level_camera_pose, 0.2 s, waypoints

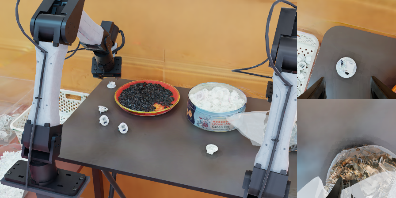R 394 580 891, 5 99 16, 94 0 -33, 9. L -142 593 1160, 3 80 60, 100 -1 -3, 52. Camera 648, 0 51 86, 100 0 0
R598645473505599516594500467009 L465648540503580560600499497052

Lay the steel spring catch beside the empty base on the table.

R598642473505599515594500467000 L465658545502582557600500497053
